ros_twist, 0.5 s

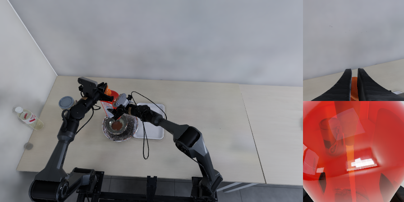R 363 211 215, 40 83 -37, 90 -44 -1, 71. L 364 227 386, 92 -29 -28, -30 -95 -1, 9. Camera -142 -16 1055, 54 2 -84, 5 -100 1

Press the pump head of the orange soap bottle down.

right_twist: {linear: {x: 0.001, y: 0.000, z: -0.002}, angular: {x: 0.00, y: 0.00, z: 0.00}}
right_gripper: {position: 0.032}
left_twist: {linear: {x: -0.003, y: 0.000, z: 0.054}, angular: {x: -0.01, y: -0.02, z: -0.02}}
left_gripper: {position: 0.009}
